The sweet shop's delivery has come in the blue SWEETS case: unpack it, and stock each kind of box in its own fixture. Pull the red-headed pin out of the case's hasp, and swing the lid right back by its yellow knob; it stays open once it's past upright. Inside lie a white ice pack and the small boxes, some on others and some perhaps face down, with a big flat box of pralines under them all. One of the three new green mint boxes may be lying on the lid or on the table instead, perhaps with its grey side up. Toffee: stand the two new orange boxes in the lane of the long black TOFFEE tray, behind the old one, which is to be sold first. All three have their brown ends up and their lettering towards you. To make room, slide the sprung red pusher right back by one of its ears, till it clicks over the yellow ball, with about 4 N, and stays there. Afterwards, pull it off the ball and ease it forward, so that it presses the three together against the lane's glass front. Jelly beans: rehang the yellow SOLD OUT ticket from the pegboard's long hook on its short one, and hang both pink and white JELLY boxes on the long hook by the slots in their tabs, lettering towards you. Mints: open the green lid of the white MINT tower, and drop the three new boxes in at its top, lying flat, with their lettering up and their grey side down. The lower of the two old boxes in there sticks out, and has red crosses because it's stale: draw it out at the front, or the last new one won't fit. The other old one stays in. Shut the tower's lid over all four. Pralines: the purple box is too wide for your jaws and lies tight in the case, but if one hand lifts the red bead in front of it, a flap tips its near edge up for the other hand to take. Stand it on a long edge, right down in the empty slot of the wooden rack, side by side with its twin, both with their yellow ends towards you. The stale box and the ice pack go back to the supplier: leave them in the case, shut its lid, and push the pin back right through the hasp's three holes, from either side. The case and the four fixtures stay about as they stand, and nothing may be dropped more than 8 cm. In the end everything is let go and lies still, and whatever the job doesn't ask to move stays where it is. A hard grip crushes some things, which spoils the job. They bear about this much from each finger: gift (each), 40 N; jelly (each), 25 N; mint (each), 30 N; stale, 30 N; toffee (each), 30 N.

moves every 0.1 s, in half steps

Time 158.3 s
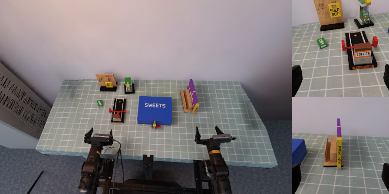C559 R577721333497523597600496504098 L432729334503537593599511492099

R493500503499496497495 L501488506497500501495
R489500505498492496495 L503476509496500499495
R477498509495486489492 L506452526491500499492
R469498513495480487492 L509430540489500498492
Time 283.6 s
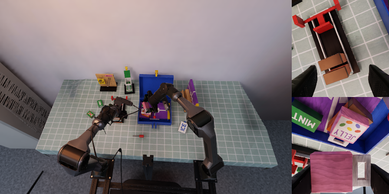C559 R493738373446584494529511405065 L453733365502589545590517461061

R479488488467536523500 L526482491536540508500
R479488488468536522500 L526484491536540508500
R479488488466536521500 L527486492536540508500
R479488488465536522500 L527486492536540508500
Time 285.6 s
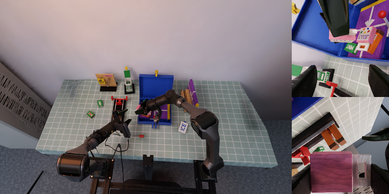C559 R482730365415552493476449418065 L469729357562536570526575439061

L518488488511520491500
L515488489508516491500
L510492492505510493500
L509496494503506495500
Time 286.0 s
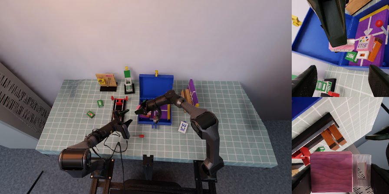C559 R481730365415552493475448419065 L471728356568531567523577441061

L505496496
L504498498
L502498497
L502498497
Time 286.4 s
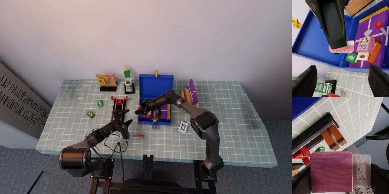C559 R481730365415552493475447419065 L472728356569530566523578441061

hold
hold
hold
hold
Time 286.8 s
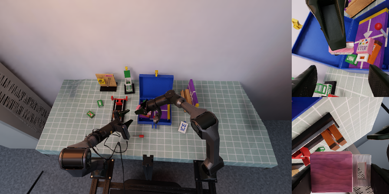C559 R481730365415552493475447419065 L472727356569529566523578441061

hold
L505502506
L511504512
L525508527
L536510539
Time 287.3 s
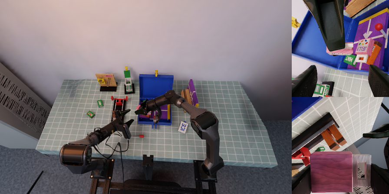C559 R481730365415552493475447419065 L474729358569530566525576440061

L544510549505502503500
L544512552507500505500
L540512544505500503500
L534510535
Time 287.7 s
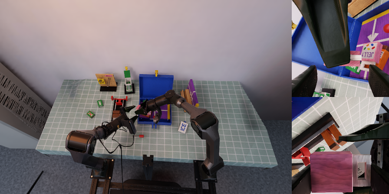C559 R481730365415552493475447419065 L480732365569529567524577441061

L525504524
L519500515
L512498508
L508498506
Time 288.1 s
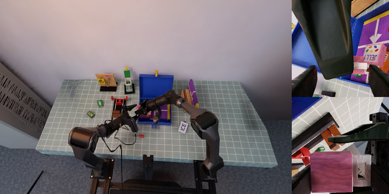C559 R481730365415552493475447419065 L482732367568529567525577441061

L508498503
L508498503
L508496503503504502495
L506496502503502502495
L506498502502502504492
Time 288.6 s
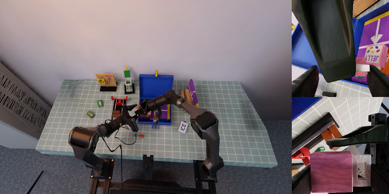C559 R481730365415552493475447419065 L482732368569529567525577442057

L503500499501502503492
L502500501502500501492
L500498500500500500492
L500498500500500500492
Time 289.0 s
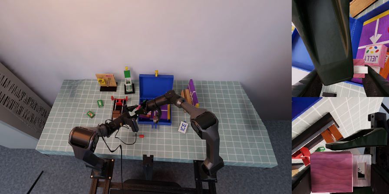C559 R481730365415552493475447419065 L483732367569529567523578442044

L500498500500500500492
L500498500500500500492
L500498500500500500494
L500498500500500500495
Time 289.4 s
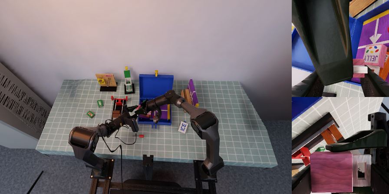C559 R481730365415552493475447419065 L483733367569530566523578442041

L500498500500500500495
L500498500500500500506
hold
R501500498500498500515
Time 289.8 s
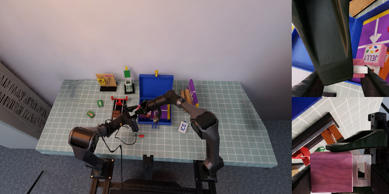C559 R481730365415551493475447419067 L483732367568530567523578442041

R501500498500498500515
R501500498500498500509
hold
hold
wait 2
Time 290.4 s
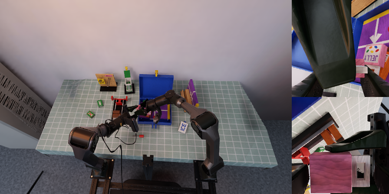C559 R481730364415551493475447419078 L483732368568530567523578442041

hold
R507496500
R515492503
R528484505
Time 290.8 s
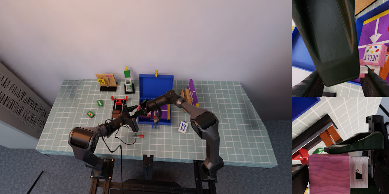C559 R482730364415552492476447419078 L483732368568530567523578442041

R538478509
R539474507
R534476504
R529482500
